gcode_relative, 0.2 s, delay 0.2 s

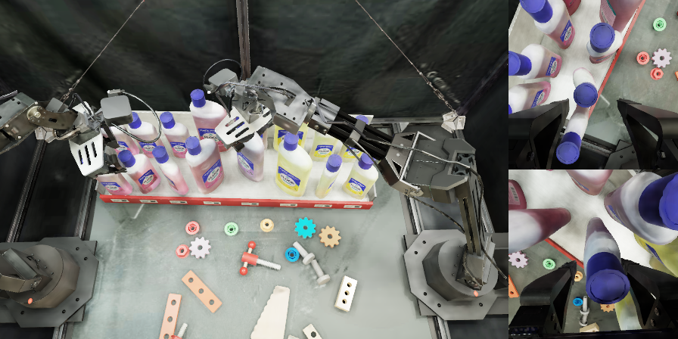R 269 -1 192, 13 11 -99, 64 -77 0, 53. L 217 274 222, 13 -31 -94, -92 -38 0, 53. Camera -140 -20 875, 44 1 -90, -1 -100 -2

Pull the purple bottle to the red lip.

T1 G91 G1 X-1.1 Y0.7 Z0.2 A0.1 B0.1 C0.1 S49.6
T2 G91 G1 X0.0 Y0.0 Z0.0 A0.0 B0.0 C0.0 S53.8
